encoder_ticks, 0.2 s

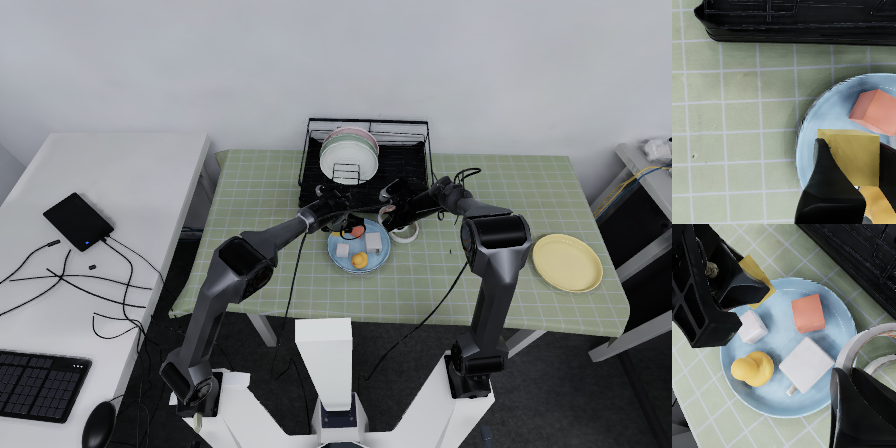R joints 3 111 -66 48 43 -73, 394 -172 107, 21 53 -82, 68 -68 -26, 9. L joints -43 129 -103 16 51 -48, 402 -35 92, 34 -6 -94, -15 -99 1, 31. Camera -177 -19 978, 55 -1 -83, -6 -100 -3
2082,3313,1298,2592,2538,1220,9,1563,3514,880,2228,2625,1501,31

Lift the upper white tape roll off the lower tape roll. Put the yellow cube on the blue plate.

2085,3316,1297,2596,2539,1227,0,1547,3544,876,2247,2596,1479,0
